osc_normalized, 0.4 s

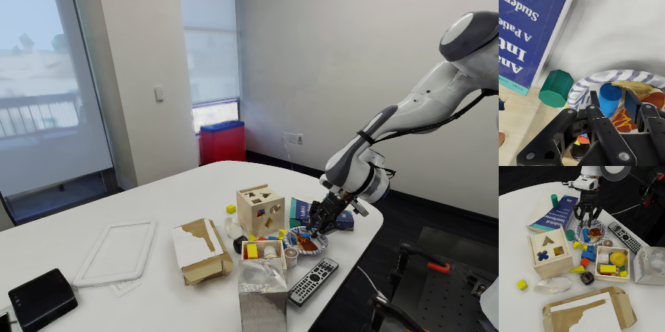R 499 -220 45, 43 27 -86, -81 53 -24, 35. Camera 155 518 612, 60 -71 -37, -77 -63 -4

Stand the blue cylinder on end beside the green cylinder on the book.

[0.020, 0.026, -0.079, 0.003, 0.007, -0.003, 0.20]
